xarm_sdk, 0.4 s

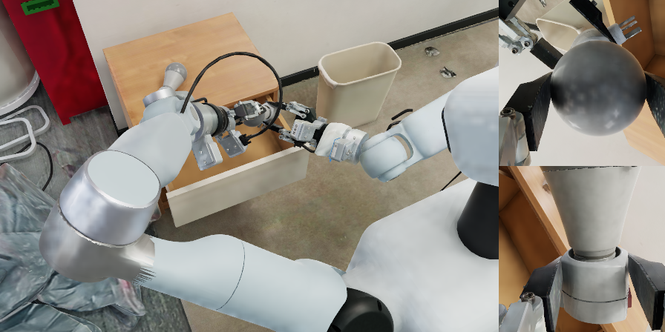R 537 37 515, 86 49 -13, 40 -49 78, 44. L 512 87 555, 32 -72 -62, 36 69 -63, 58. Camera -124 414 1393, 51 -25 -82, -44 -90 1
right.set_servo_cartesian([537.4, 37.4, 515.0, 99.5, -38.1, 113.9])
right.set_gripper_position(370)
left.set_servo_cartesian([511.6, 87.0, 555.2, -134.5, 28.4, 178.6])
left.set_gripper_position(486)

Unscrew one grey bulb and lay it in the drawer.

right.set_servo_cartesian([537.3, 37.4, 515.5, 99.5, -38.1, 113.9])
right.set_gripper_position(0)
left.set_servo_cartesian([511.4, 87.9, 556.7, -128.1, 0.9, 202.8])
left.set_gripper_position(137)
